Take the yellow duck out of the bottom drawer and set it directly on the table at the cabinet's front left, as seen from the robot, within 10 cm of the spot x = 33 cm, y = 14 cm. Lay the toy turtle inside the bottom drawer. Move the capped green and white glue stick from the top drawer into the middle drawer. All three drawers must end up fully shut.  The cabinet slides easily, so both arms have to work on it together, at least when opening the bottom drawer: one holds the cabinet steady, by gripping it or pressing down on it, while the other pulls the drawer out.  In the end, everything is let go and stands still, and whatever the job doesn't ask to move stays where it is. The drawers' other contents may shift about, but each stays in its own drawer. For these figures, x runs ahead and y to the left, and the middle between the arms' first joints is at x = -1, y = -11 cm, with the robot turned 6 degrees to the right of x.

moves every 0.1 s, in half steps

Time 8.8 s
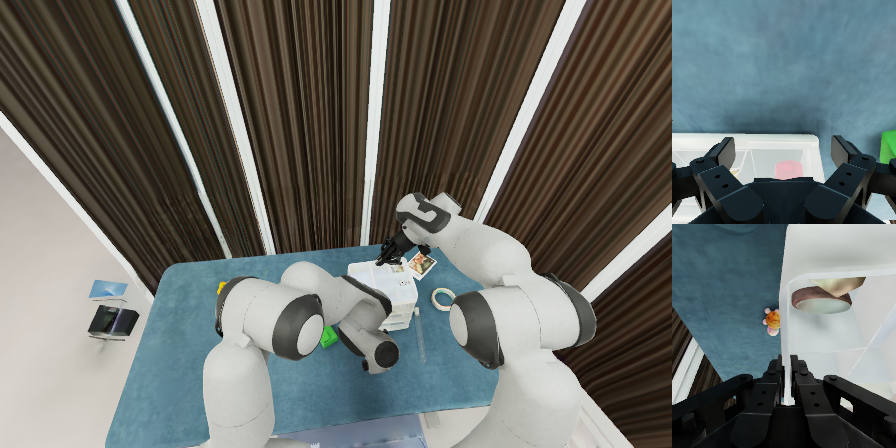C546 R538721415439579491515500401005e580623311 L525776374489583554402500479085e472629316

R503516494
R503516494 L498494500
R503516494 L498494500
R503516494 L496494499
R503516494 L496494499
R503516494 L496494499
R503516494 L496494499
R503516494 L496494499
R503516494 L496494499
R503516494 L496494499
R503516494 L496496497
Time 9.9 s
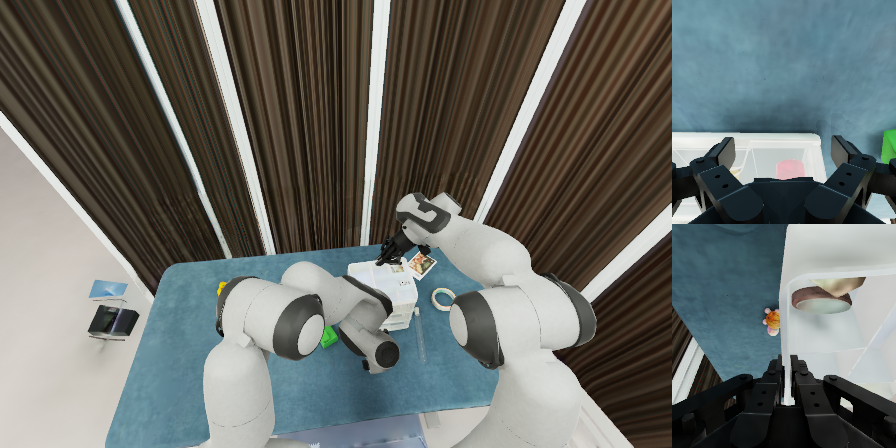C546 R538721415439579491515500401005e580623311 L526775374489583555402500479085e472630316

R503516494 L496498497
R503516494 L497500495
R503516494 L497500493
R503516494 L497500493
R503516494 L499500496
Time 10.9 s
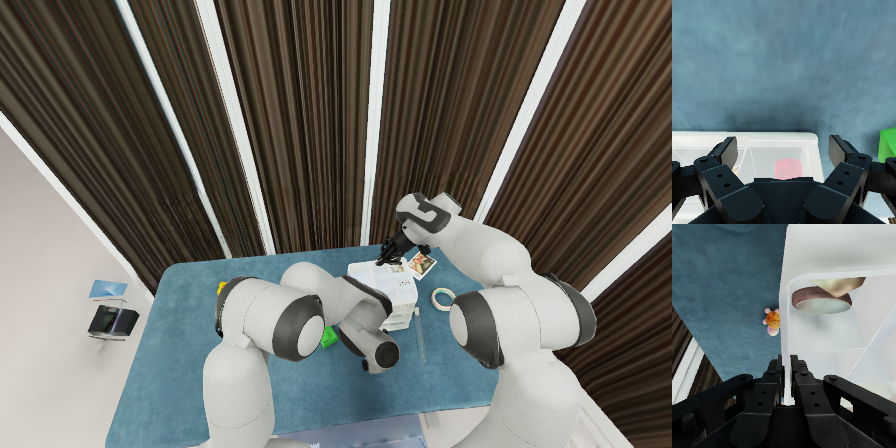C546 R538721415439579491515500401005e580623311 L525775374488583555402500479076e472629315

R503516494 L502500498498500500476
R503516494 L502500500500502500485
R503516494 L500502500500502500491
R503516494 L500502500500502500491
R503516494 L500502500500502500491
R503516494
R503516494
R503516494
R503516494
R503516494 L502502488
R503516494 L506502477
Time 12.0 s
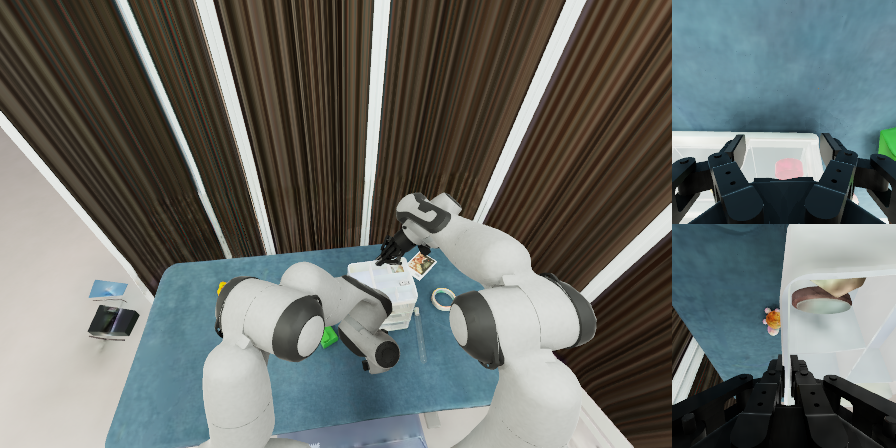C546 R538721415439578491515500401005e580623311 L525775373488583555402500479066e472629315

R503516494 L507502457
R503516494 L509502441
R503516494 L511502427
R503516492 L512502423
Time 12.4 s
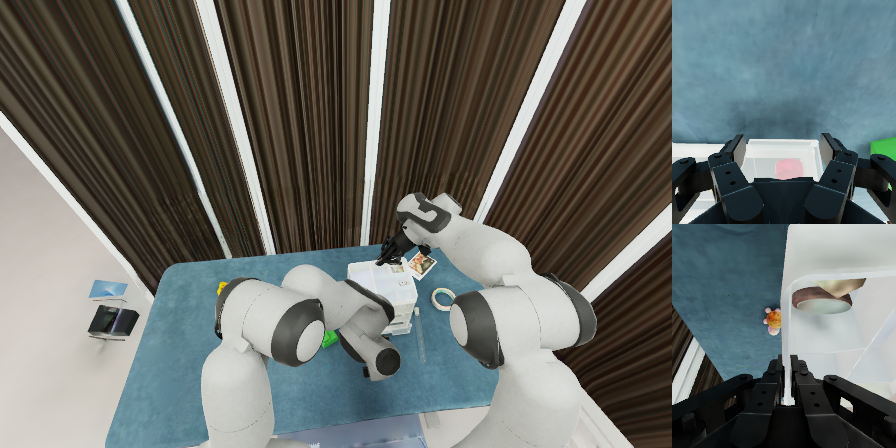C546 R538721415438578491515500401005e580623311 L526775367489583554402500480066e473627313

R501516492 L512502421
R501516492 L514502421
R501516492 L514502421
R501516492 L514500421
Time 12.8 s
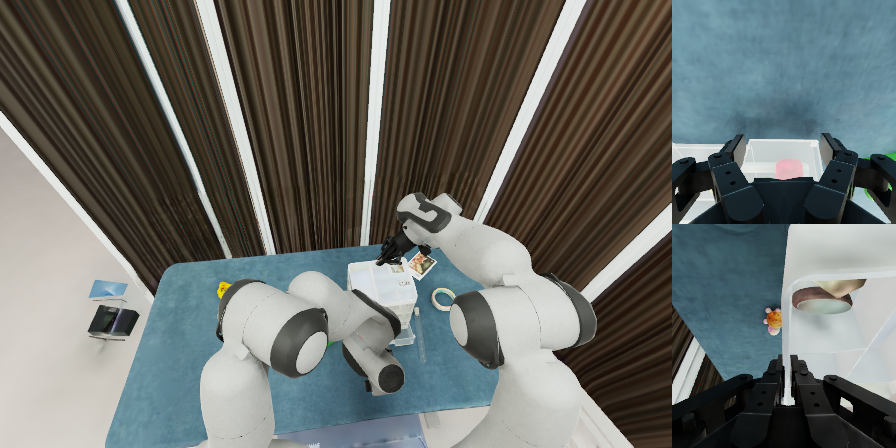C546 R538721415438578491515500401005e580623311 L527775357489583554402500480066e475625309

R501516492 L513500429
R501516492 L512500437
R501516492 L509500457
R501516492 L506500473
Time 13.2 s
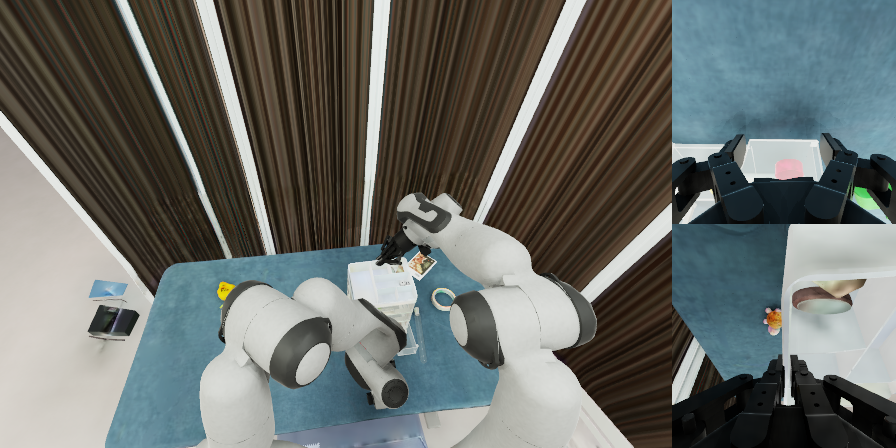C546 R538721415438578491515500401005e580623311 L528775349489584554402500481066e477624306

R501516492 L507500483
R501516492 L506500487
R501516492 L506500489502496500519
R501516492 L505500491502496500519
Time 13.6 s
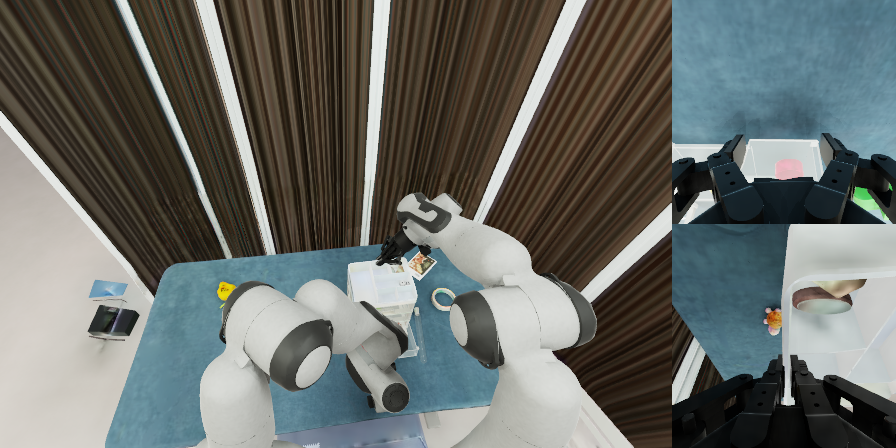C546 R538721415438578491515500401005e580623311 L528775347489583554402500481071e478624305

R501516492 L505500495502496500518
R501516492 L504498499502496500510
R501516492 L506492489494496499500
R501516492 L510484477484496496500
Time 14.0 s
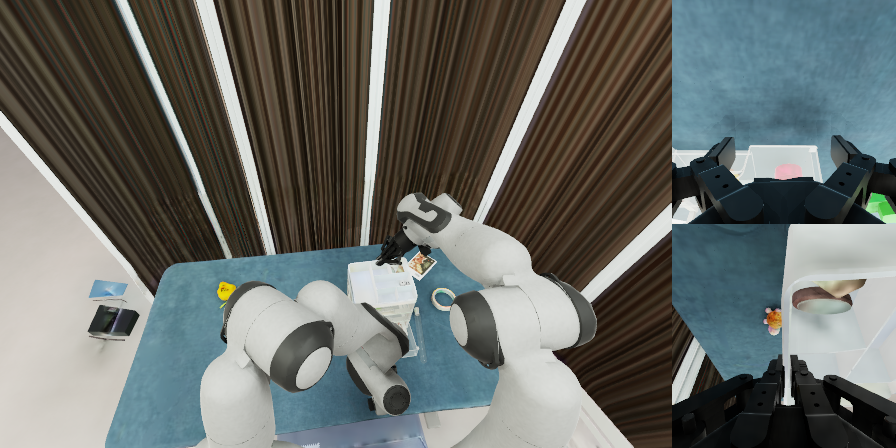C546 R538721415438578491514500401005e580623311 L529776345489584552402499480085e478623304

R501516492 L521448481481496495500
R501516492 L529412494483498495500
R501516492 L537386520485496494475
R501516492 L541376539487496494475
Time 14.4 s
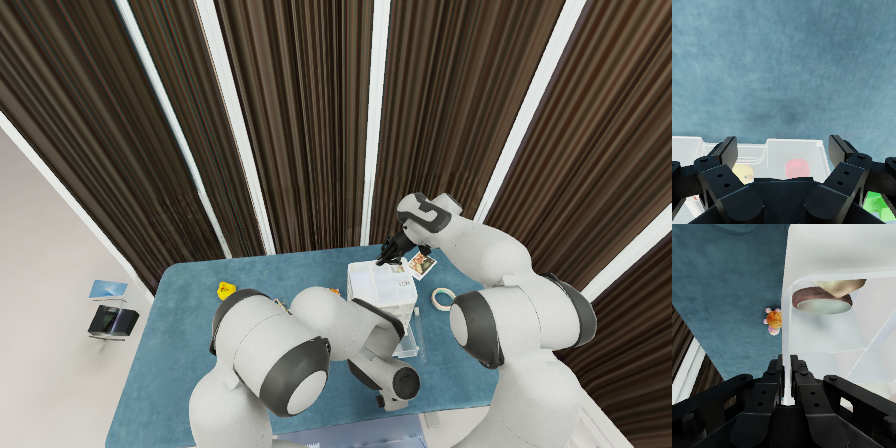C546 R538721415438578491514500401005e580623311 L534767342489591541403499477076e477619296

R501516492 L541404561485490492479
R501516492 L540438579485484492488
R501516492 L535468572485484492500
R501516492 L538490571483482491500
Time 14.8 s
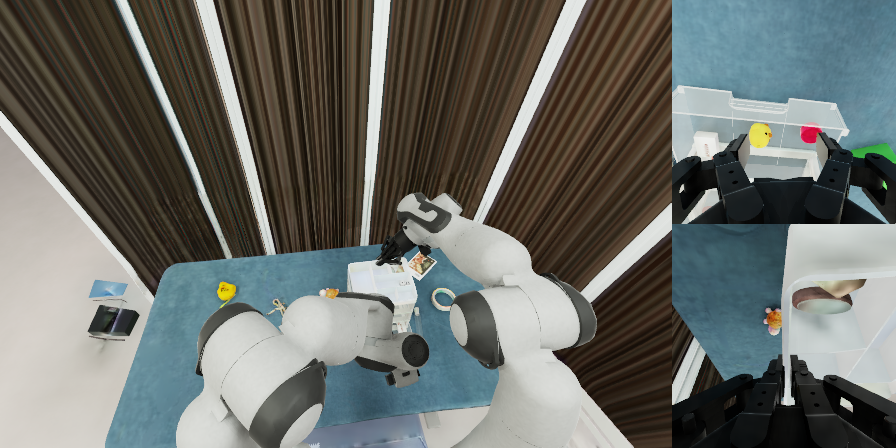C546 R538721415438578491514500401005e580623311 L539756351489593536404500470060e476616288

R501516492 L537502564481482493500
R501516492 L539508561481484495500
R501516492 L538510556481486495500
R501516492 L531510545484490496500
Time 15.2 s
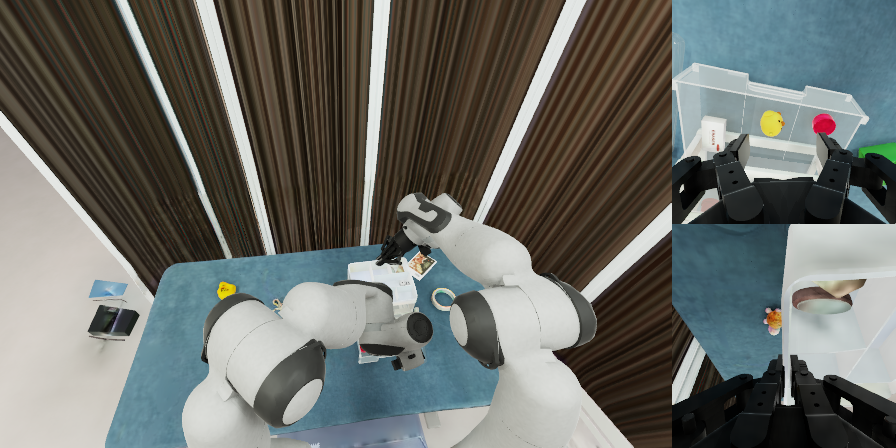C546 R538721415438578491514500401005e580623311 L542755357488595529407500463060e475618295

R501516492 L522518538486492496500
R501516492 L515524533488494496500
R501516492 L512526530490494496500
R501516492 L512526530492496497500
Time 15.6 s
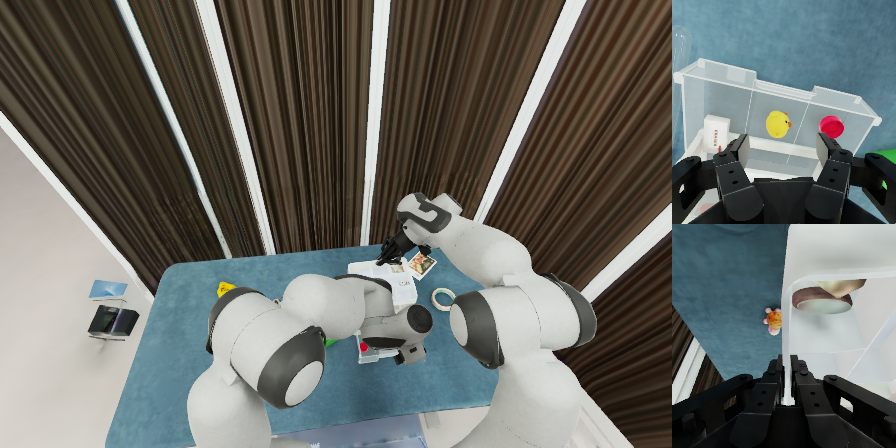C546 R538721415438578491514500401005e580623311 L543757359489596525408500461060e475620300

R501516492 L511524532494496497500
R501516492 L513524532
R501516492 L513522532
R501516492 L513518530
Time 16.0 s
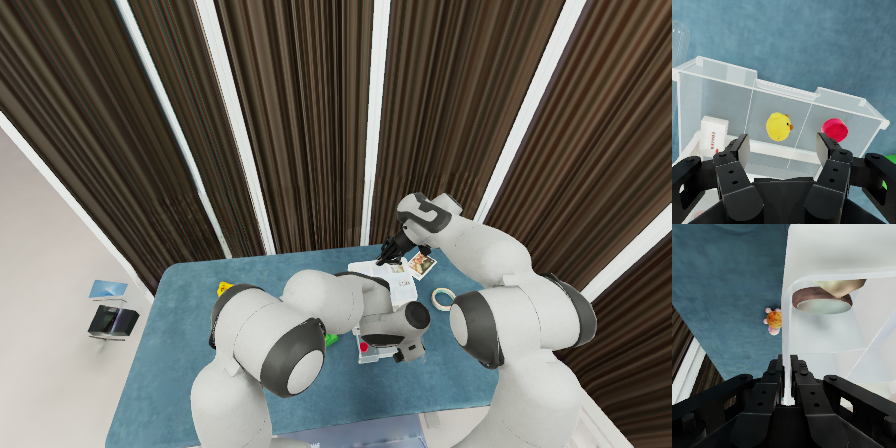C546 R538721415438578491514500401005e580623311 L543759361489597523408499460060e474621303

R501516492 L512514526
R501516492 L512510526
R501516492 L510506524
R501516492 L510506524
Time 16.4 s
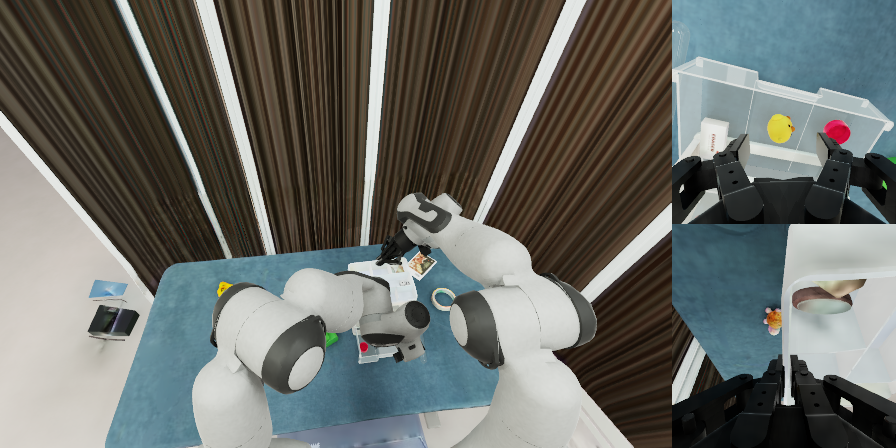C546 R538721415438578491514500401005e580623311 L544760361489597523408499460060e475622304

R501516492 L510506524
R501516492 L509506522
R501516492 L508506513
R501516492 L505504507
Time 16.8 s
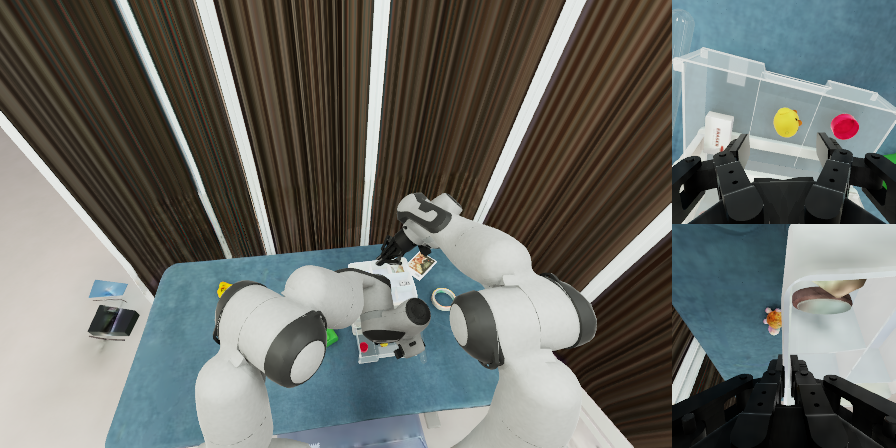C546 R538721415438578491514500401005e580623311 L545761364489597523408500460060e475623306

R501516492
R501516492
R501516492 L498496498
R501516492 L498496498
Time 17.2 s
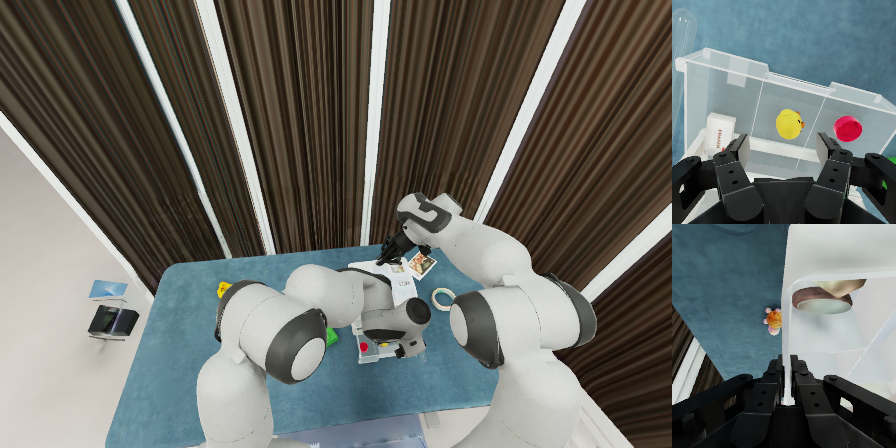C546 R538721415438578491514500401005e580623311 L545761364490597523409500459060e475624307

R501516492 L496496499
R501516492 L496496499
R501516492 L496496499
R501516492 L496496499
R501516492 L496496499
R501516492 L496496499
R501516492 L496496499
R501516492 L496496499
R501516492 L496496499
R501516492 L496498497
R501516492 L496500497
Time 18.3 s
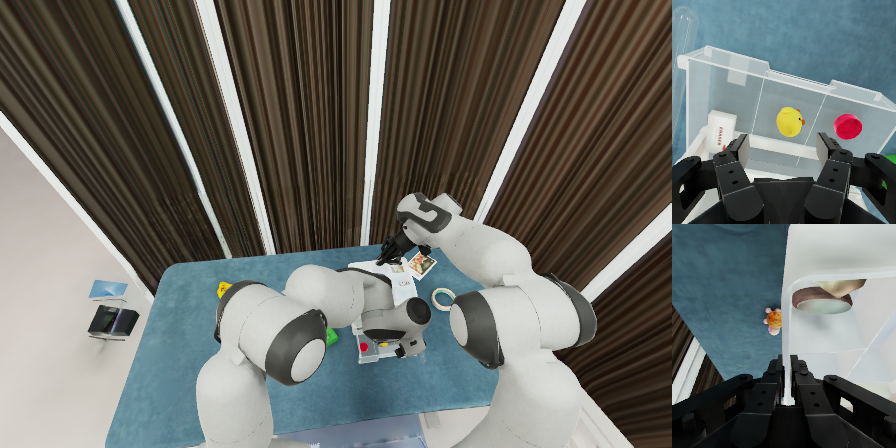C546 R538721415438578491514500401005e580623311 L545761364489597523409500459060e475624307

R501516492 L497502495
R501516492 L497502495
R501516492
R501516492
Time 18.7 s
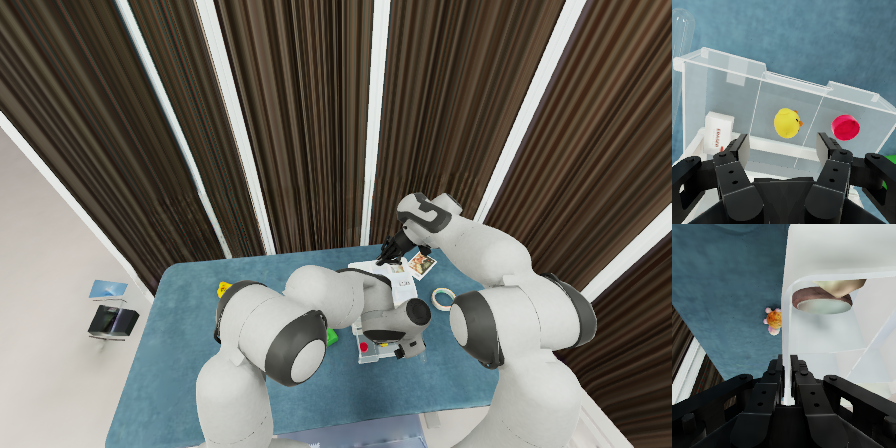C546 R538721415438578491514500401005e580623311 L545761364489597523409499460060e475624307

R501516492
R501516492
R501516492
R501516492 L496516497
R501516492 L491532495
R501516492 L490548498
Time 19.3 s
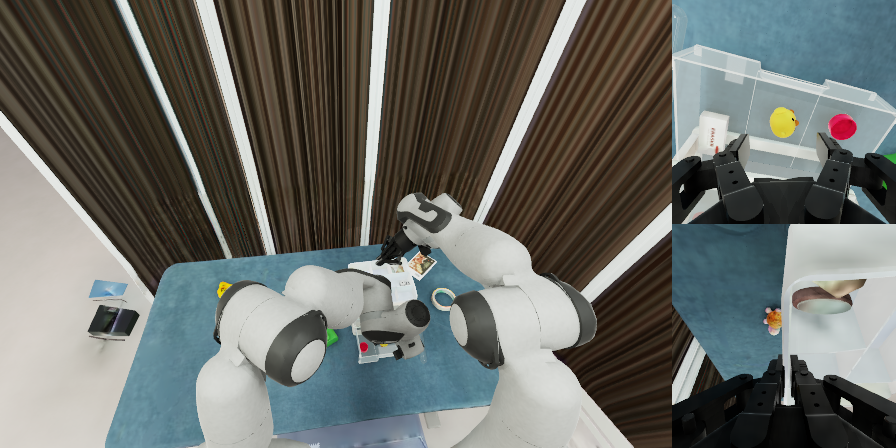C546 R538721415438578491514500401005e580623311 L543762364488596524409499459060e475624307

R501516492 L496564501
R501516492 L506562503495502495500
R501516492 L514558504493502495500
R501516492 L517550507495500495500
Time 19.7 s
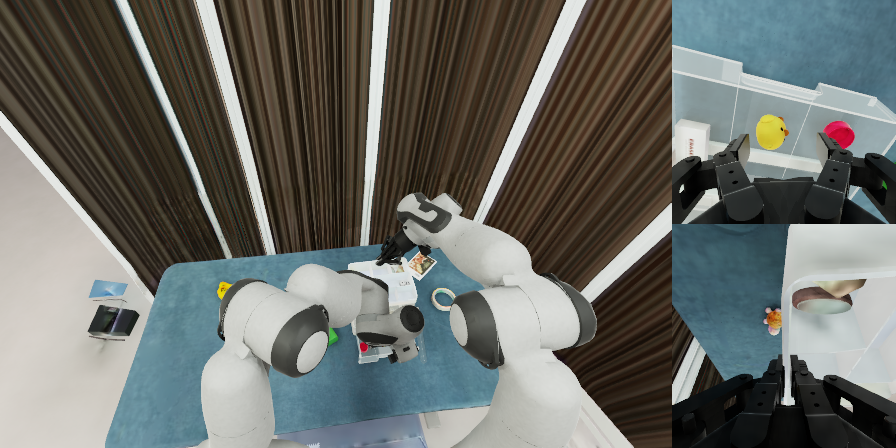C546 R538721415438578491514500401005e580623311 L540768363487596524409498460060e475626310

R501516492 L521542511497500495500
R501516492 L522532512497500495500
R501516492 L525524510497502493500
R501516492 L525520510497502493500
